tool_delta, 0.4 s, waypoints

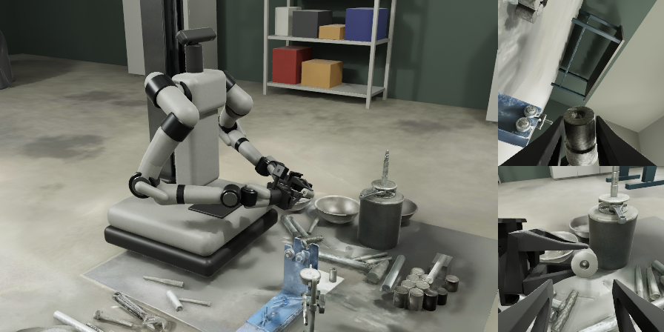R 159 674 1573, 76 15 63, 63 6 -77, 50. L 213 698 1626, 64 6 -77, 34 -92 21, 27. Base. Camera 947, 0 34 94, 100 0 0

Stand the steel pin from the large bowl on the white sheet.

R492497512501499501501 L500500500500500500473 B500500500
